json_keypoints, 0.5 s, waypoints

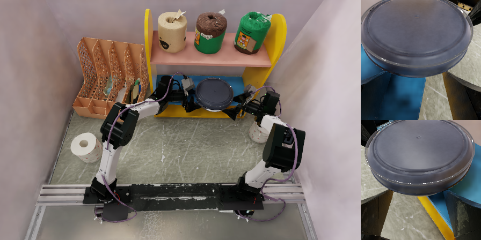R 400 -267 157, 55 82 -14, 83 -56 -4, 90. L 435 -108 155, 19 -97 -15, -98 -20 1, 90. Camera -175 24 944, 52 -5 -85, -2 -100 4
{"right": {"points": [333.8, -365.5, 174.3, 354.6, -236.0, 159.7, 445.6, -298.0, 155.2]}, "left": {"points": [411.5, 8.2, 172.3, 380.7, -119.1, 155.5, 488.8, -97.4, 154.2]}}

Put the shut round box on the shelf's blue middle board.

{"right": {"points": [331.7, -367.7, 174.9, 348.1, -237.6, 160.2, 441.2, -295.9, 158.2]}, "left": {"points": [408.7, 18.9, 174.5, 376.7, -108.0, 157.7, 484.9, -87.4, 156.5]}}
